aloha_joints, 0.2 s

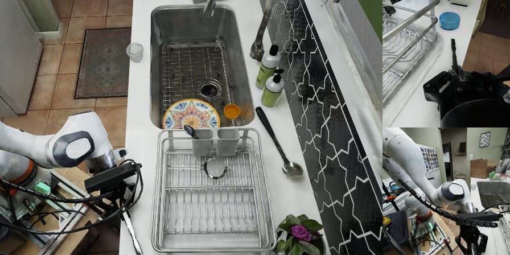R joints -28 -21 -41 -158 -89 132 -56, 451 77 25, 62 -38 -68, -53 -85 0, 17. Camera 752 -11 965, -27 43 -86, 84 54 0
[-0.484, -0.370, -0.709, -2.760, -1.559, 2.311, -0.970, 0.19]

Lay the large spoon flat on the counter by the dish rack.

[-0.478, -0.279, -0.738, -2.702, -1.581, 2.340, -0.929, 0.00]
